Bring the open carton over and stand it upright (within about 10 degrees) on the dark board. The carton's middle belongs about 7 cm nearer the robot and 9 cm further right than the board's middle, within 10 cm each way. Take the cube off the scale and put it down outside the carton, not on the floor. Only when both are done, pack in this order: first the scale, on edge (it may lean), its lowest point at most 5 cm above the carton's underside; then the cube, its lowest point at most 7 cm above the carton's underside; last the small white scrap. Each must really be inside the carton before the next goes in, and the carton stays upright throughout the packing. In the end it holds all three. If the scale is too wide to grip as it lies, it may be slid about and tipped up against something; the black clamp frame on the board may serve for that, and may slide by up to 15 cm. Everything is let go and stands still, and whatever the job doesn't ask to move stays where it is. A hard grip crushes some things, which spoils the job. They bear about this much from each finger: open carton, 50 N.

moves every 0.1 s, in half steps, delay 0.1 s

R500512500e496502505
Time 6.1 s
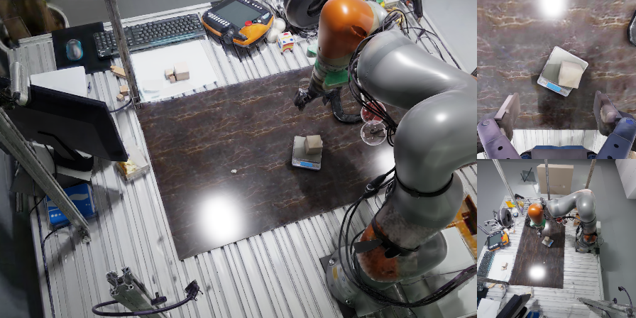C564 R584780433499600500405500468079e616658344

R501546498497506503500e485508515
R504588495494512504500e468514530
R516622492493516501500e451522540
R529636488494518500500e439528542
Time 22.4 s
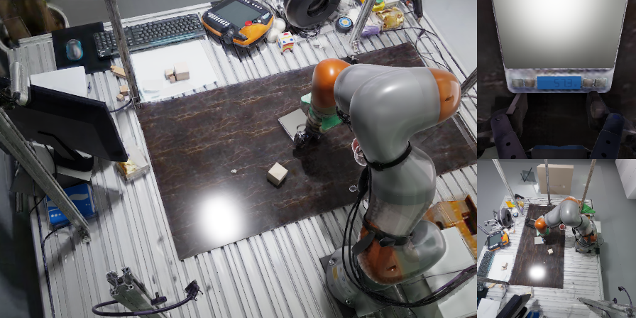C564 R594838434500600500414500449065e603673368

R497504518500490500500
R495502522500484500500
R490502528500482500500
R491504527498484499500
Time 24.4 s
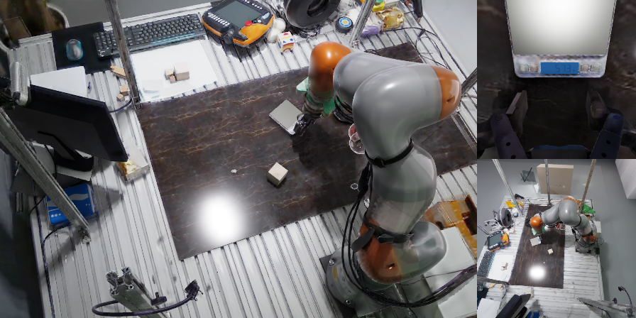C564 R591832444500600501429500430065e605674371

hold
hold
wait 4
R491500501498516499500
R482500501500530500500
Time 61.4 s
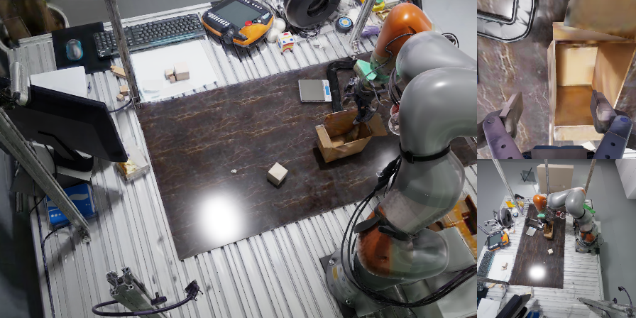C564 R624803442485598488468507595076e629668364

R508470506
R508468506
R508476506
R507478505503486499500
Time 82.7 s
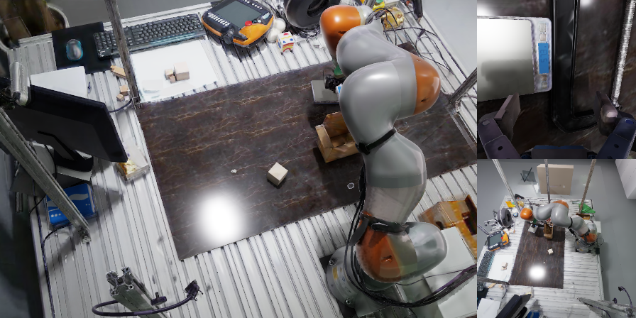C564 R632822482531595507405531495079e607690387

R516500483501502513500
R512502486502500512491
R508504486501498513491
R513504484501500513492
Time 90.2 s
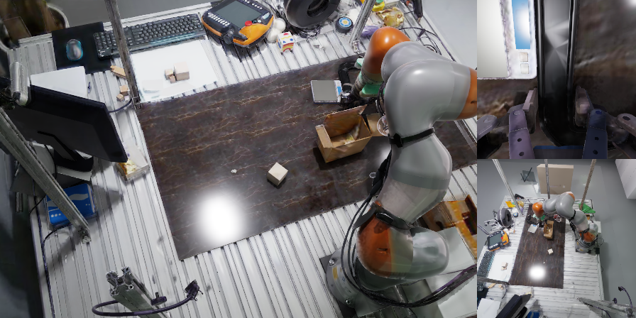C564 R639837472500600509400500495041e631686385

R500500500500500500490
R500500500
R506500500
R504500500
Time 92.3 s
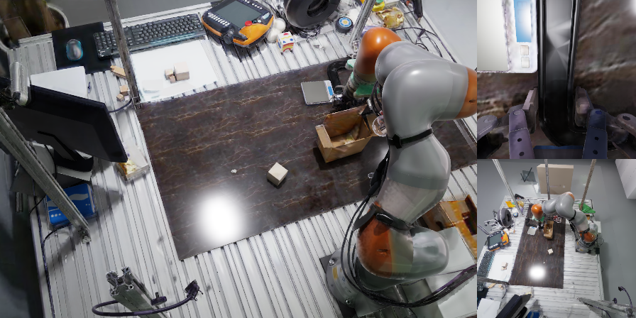C564 R632837471499600508401500484041e629686385

R481496503500494500490
R482496501502494501490
R482496501502494501490
R482496501500494500490
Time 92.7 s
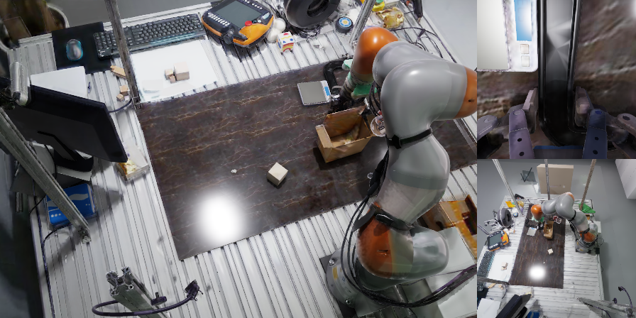C564 R629837471498600508402500481041e629686385

R482496501500494500490
R481496503500494500490
R484496502502494501490
R484496502
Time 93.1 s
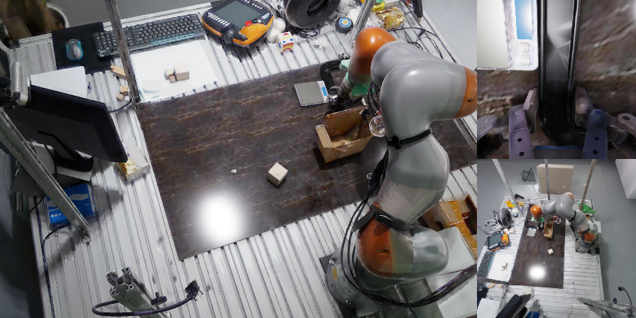C564 R627837471498600508402500478041e628685385

R487496501500496500490
R487496501
R486496503500496500490
R488498504
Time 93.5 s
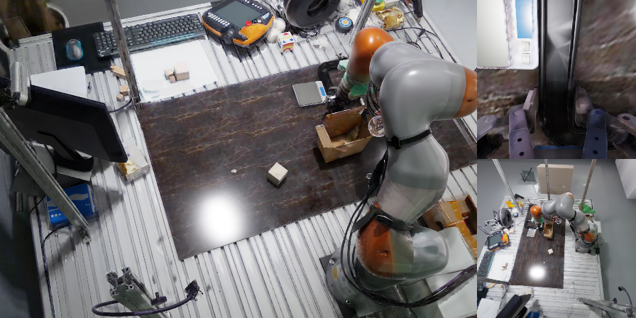C564 R625836470498600508403500476041e628685384

R488498502502496501490
R488498502
R491496501
R491496501500496500490
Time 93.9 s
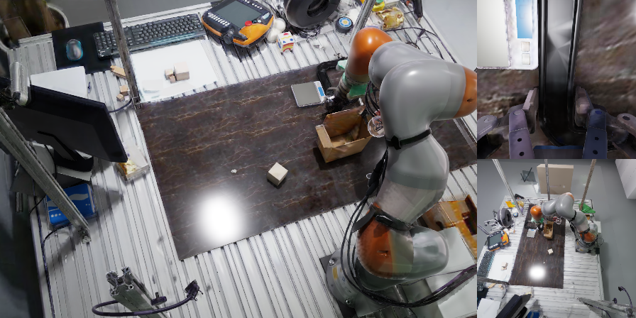C564 R624837470498600508403500475041e627685384

R488496502
R488496502
R488496502501496498490
R488496502
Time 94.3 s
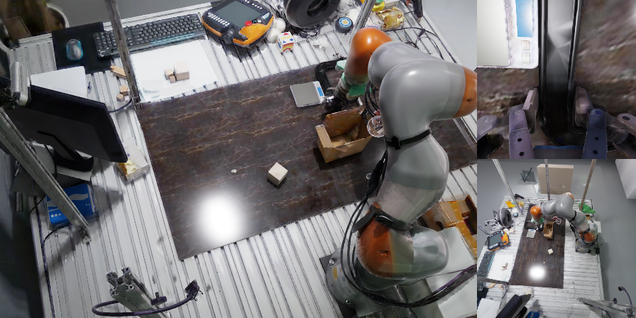C564 R623837470498600508403500474041e627685384

R488496502
R493496501502496501490
R495496502
R495496502
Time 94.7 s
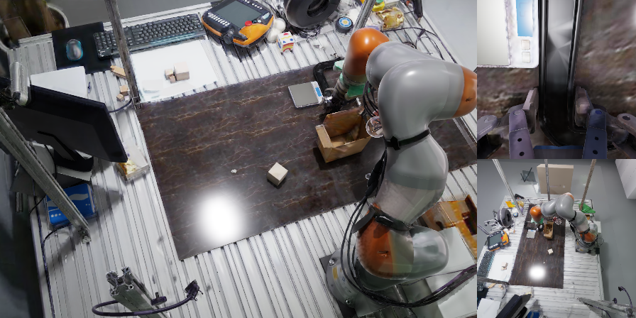C564 R622837470498600508404500472041e626685384

R497496503
R497496503
R498496504
hold
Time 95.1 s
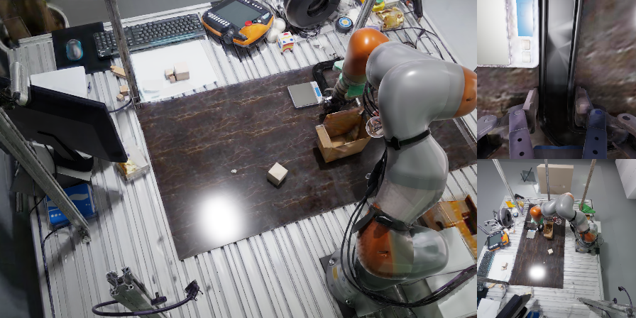C564 R621836470498600508404500472041e626685384

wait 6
R508500501500504500490
R516500502500508500490
R524502506500512500490
R526502504498512499490
R526504504498512499490
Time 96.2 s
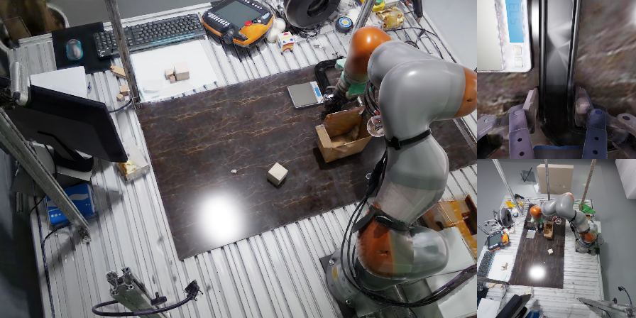C564 R624835472498600509403500476041e627685384

R523506503498512499490
R520506504498514499490
R516506504498516499490
R513508505498518499490
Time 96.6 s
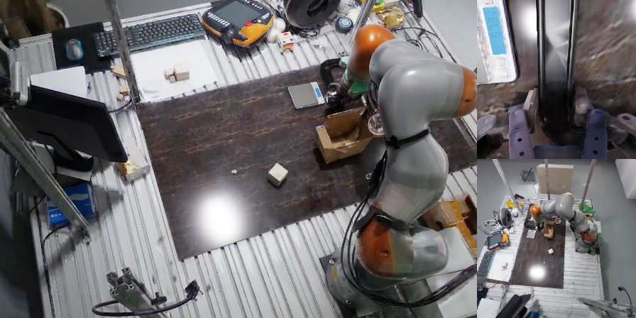C564 R627835474499600510401501485041e627686385

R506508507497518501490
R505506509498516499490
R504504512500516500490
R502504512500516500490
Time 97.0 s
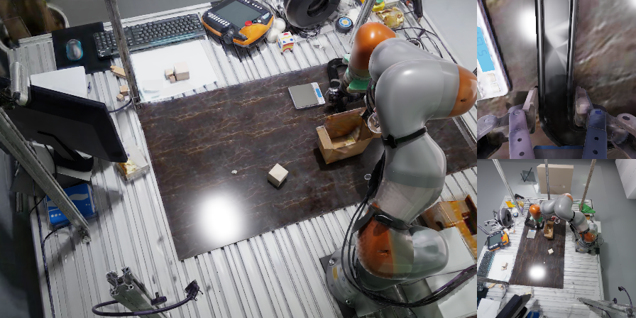C564 R629835476500600509400500496041e626688386

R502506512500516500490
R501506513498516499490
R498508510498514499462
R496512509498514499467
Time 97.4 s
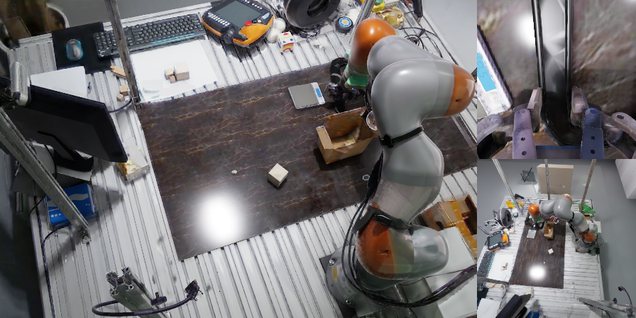C564 R629834480501599510400500508031e624689388

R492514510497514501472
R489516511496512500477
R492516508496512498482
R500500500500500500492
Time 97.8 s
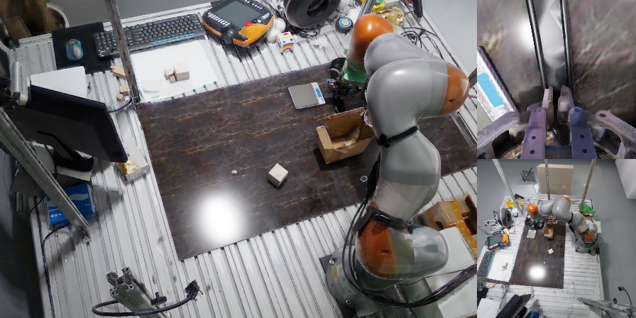C564 R628834484501599510401500517004e623691389

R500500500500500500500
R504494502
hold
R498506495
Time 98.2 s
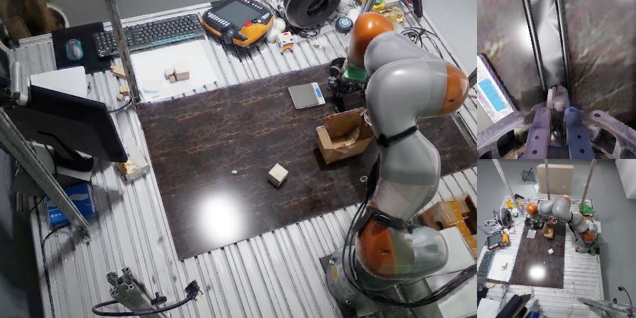C564 R629833485502599511402500518001e623691389

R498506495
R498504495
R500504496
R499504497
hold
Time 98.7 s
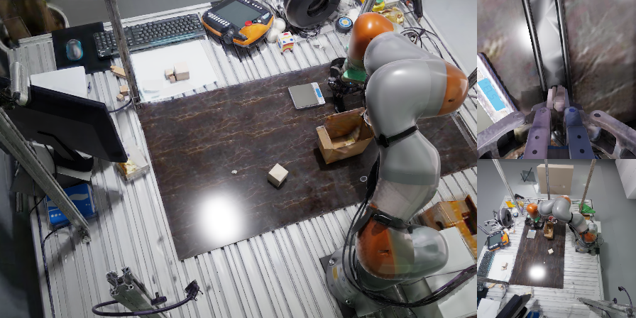C564 R629833484502599511402500518001e622691390

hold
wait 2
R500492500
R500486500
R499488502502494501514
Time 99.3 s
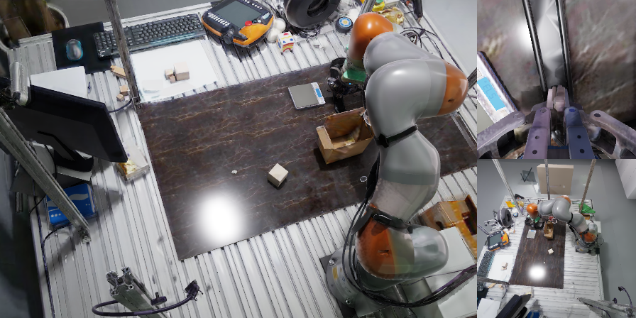C564 R629833484502599510402500518001e622691389

R499492502503488499510
R500496500503484499518
R500496500504484500507
R502496501504484500519
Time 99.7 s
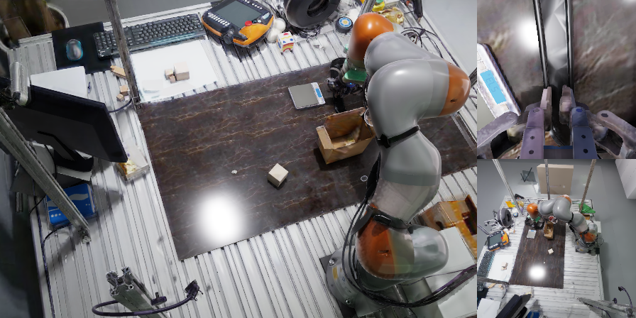C564 R628832484501599512400500510016e623690389

R503496499503484499510
R501496503502490501537
R501496503502498501528
R503496503502500501526
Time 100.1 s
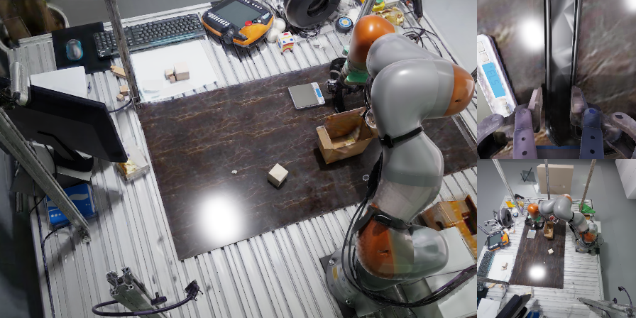C564 R628832483500599513400500501038e624689388

R501496503500500500514
R501496503
R501498503
hold
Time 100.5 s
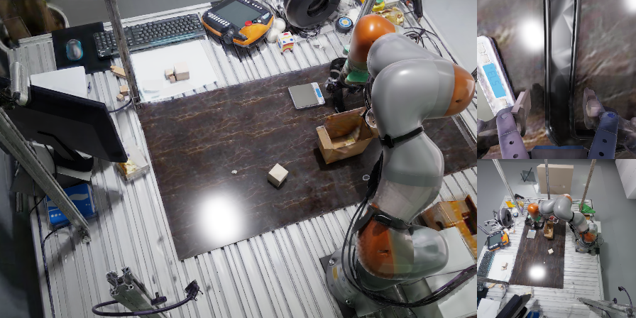C564 R628832484500599513400500501058e625689388

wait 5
R501506503
R501510503
R501512503
R499512502
R499510502
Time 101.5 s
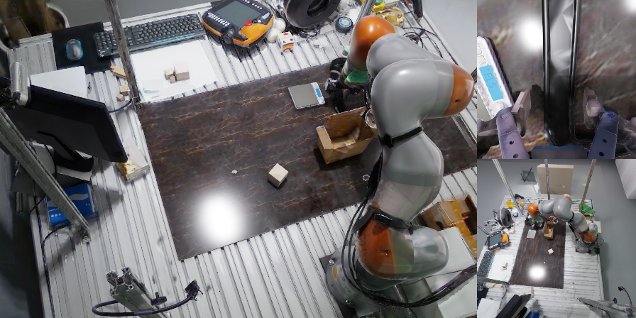C564 R628833484500599513400500501058e625690388

R499510502
R499508502
R499506502
R499506502
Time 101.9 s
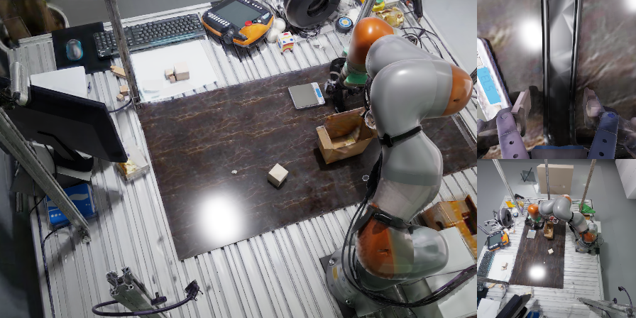C564 R628835484500599513400500501058e625691389

R499506502
R499506502
R499506502
R499504502
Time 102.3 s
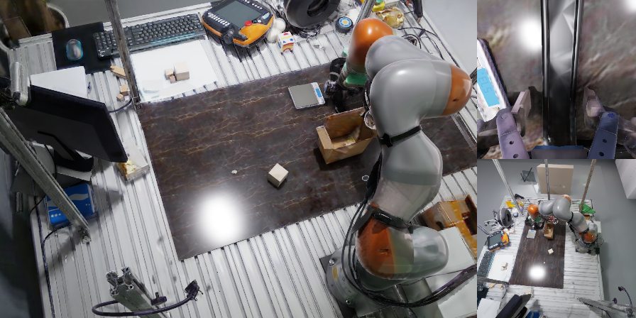C564 R628836484500599513400500501058e625691390

R499504502
R501504503
R499506502
R499504502
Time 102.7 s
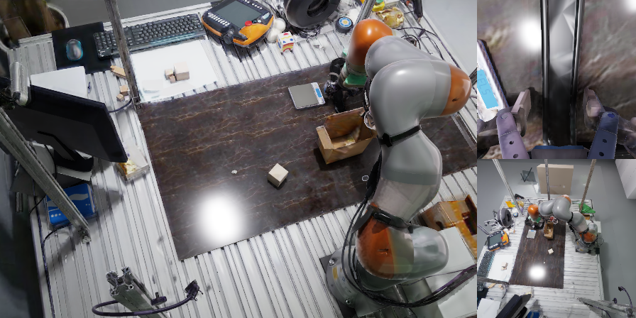C564 R628837484500599513400500501058e625692390

R499504502
R499504502
R499504502
R500504500
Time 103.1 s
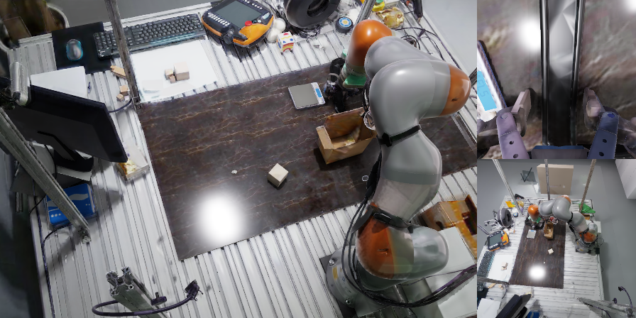C564 R628838485500599513400500501058e625692390

hold
hold
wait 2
R500502500500500500460
R500502500500500500460
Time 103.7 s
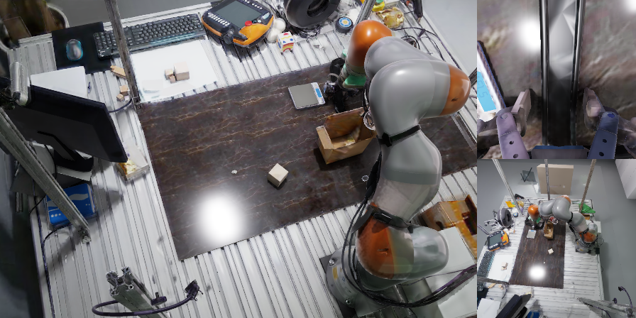C564 R628838485500599513400500501057e625692390

R500500500500500500460
R498500499500500500460
R500500500500500500462
R500500500500500500462
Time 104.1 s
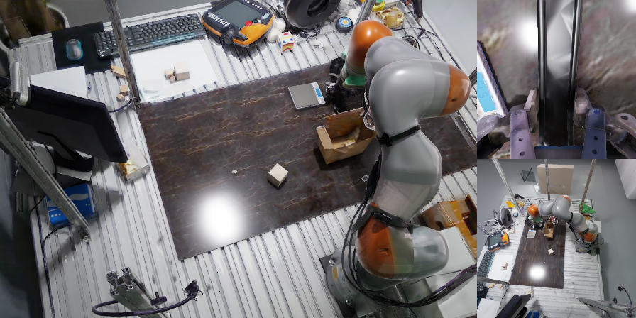C564 R628838485500599513400500501039e625692390

R500500500500500500462
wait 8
R500498500
hold
R500496500502500501490
R500494500
R499494502
R498494506
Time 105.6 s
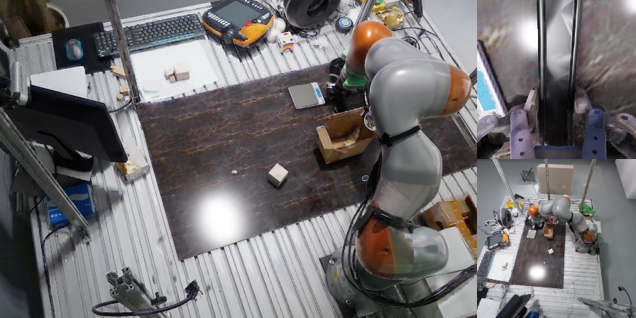C564 R628838484500599514400500501039e625692390

R498494510502502501490
R497494512
R499494517502504501490
R500494520503506499490
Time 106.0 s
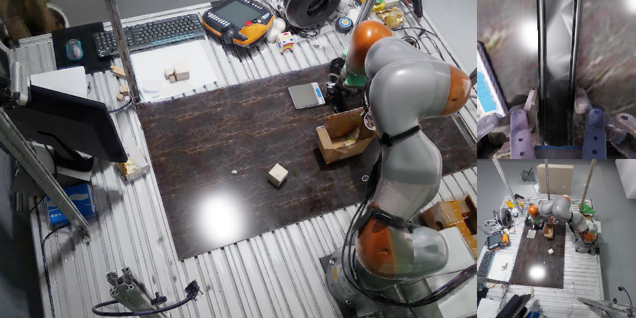C564 R628838485500599514400500502039e625692390

R502494520503508499490
R500494520500508500490
R502494520500506500490
R502496520503506499490
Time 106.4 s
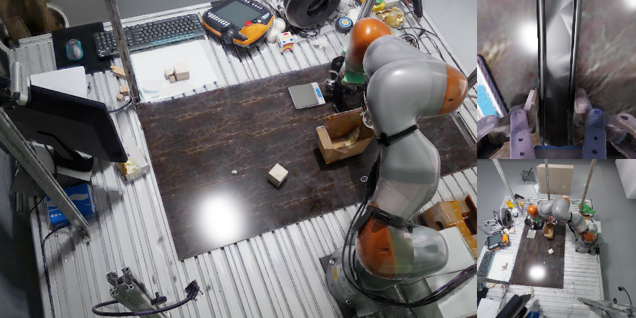C564 R628838488501599514400500507039e624694392

R503496519503508499490
R503494519502506501490
R503494519502506501490
R503494519502508501490
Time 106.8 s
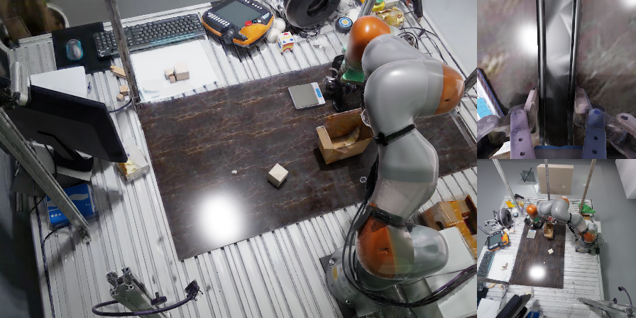C564 R629838490501599514401500511039e624696393

R505496519500508500490
R503496519501506498490
R502496520501506498490
R501494518502506501490
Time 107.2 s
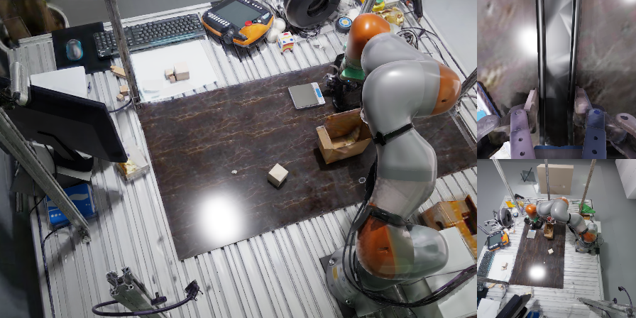C564 R630838493502599514401500516039e623698394

R500494515
R503494514503506499490
R504494517501506498490
R501494513
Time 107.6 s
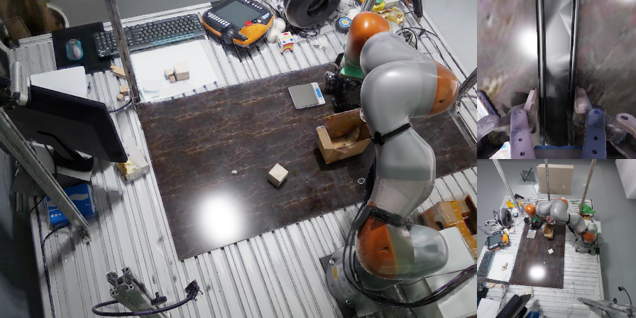C564 R630838495502599514402500519039e623700395

R498494514502504501490
R499494513
R501494513502504501490
R501494513501506498490
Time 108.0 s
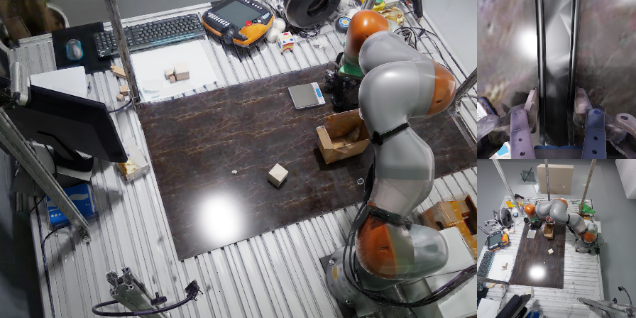C564 R630838496503599514402499522039e622701396

R502494512
R500494511
R500494511502502501490
R500494511
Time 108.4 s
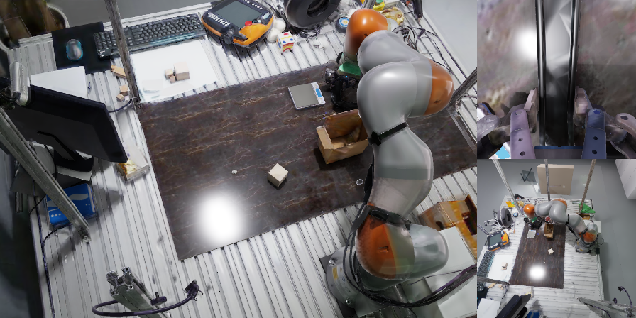C564 R630838497503599513403500524039e622703397

R500494511502504501490
R500494511
R500494511500504500490
R501494509
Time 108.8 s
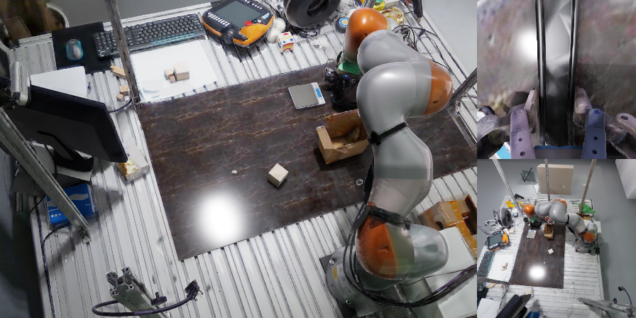C564 R630838498503599514403500525039e622703397

R500494511
R498494510503504499490
R497494512
R498494510
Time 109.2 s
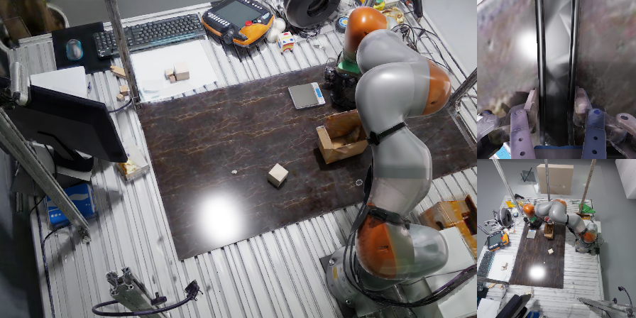C564 R630838499504599513404500527039e621704398

R498494510500502500490
R499494508
R500494506
R500494506
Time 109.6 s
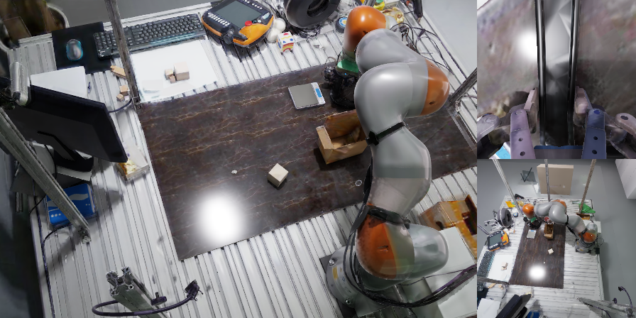C564 R630838500504599513404500528039e621705398

R500494506
R500494504
R499496502
R499496502
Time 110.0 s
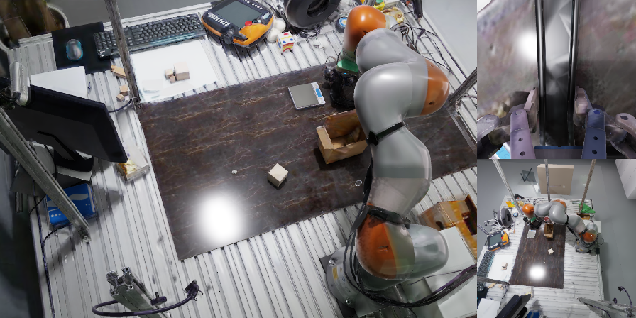C564 R630838500504599513404500528039e621705398

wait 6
R497500503
R496500505
R494502504500502500490
R496506500
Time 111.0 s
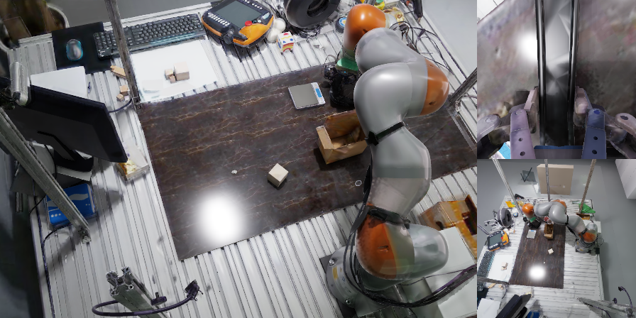C564 R629837501504599514404500529039e621705398

R496506498
R497506501
R496506500
R496506500500502500490
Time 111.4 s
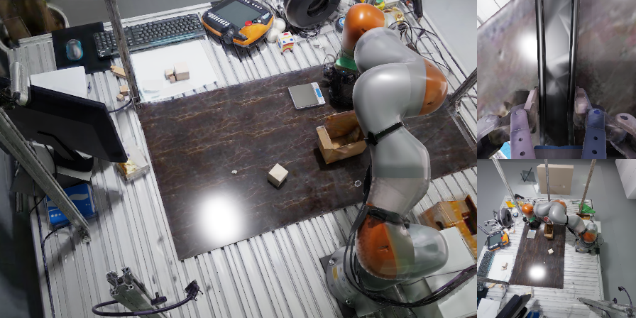C564 R628837502504599514404500529039e620706399

R496506498
R498506499
R497506501
R496506500
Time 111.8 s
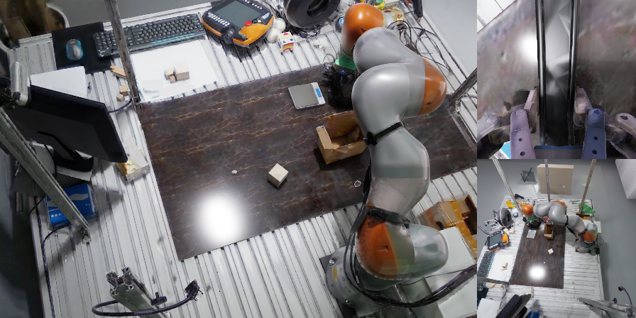C564 R628837502504599514405500530039e620706399

R496506500500502500490
R496504500
R498504499
R500504500
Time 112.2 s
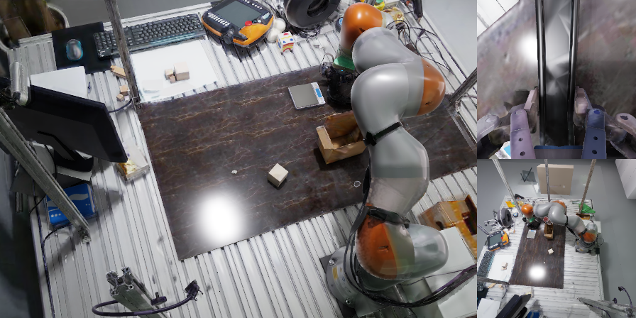C564 R627837503504599514405500531039e619707399

R500504500
R501506498
R501504498
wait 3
R500502500
R499502502
R498500504
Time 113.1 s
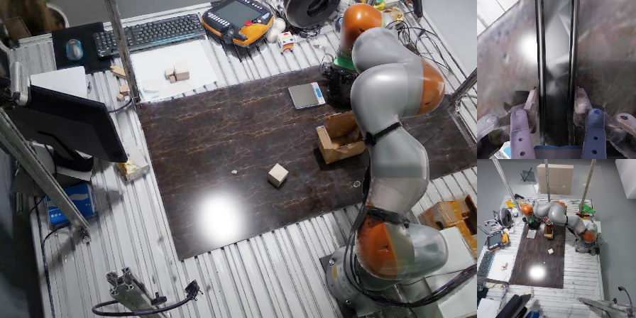C564 R627838503504599514405500531039e619707399

R498498506
R497498507
R498498510
R498498510
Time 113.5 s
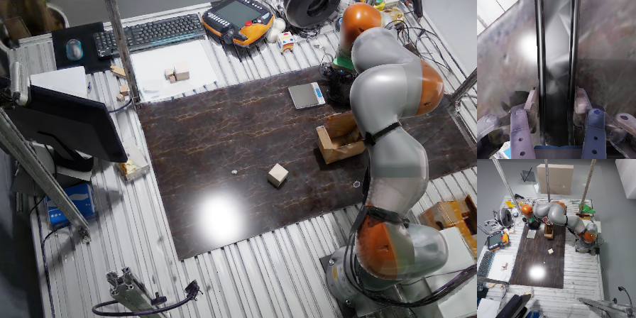C564 R627838503504599513405500531039e619708400

R498496510
R498496510
R498496510
R499496508
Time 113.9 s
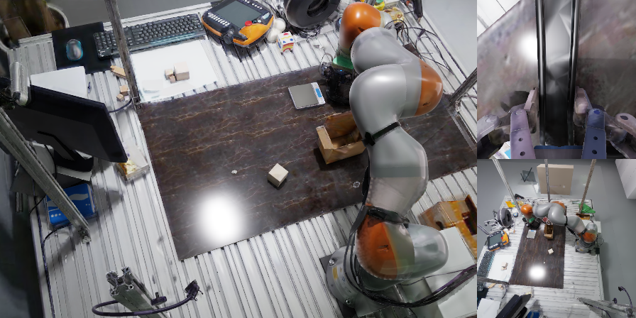C564 R626838503504599513405500531039e619709400

R501496509
R501496509
R501496509
R501496509
R501496509
R501496509
R501496509
R501496507
R501496507
R501496509
R501496509
R500496511
R499496513
R501496513
R502496512
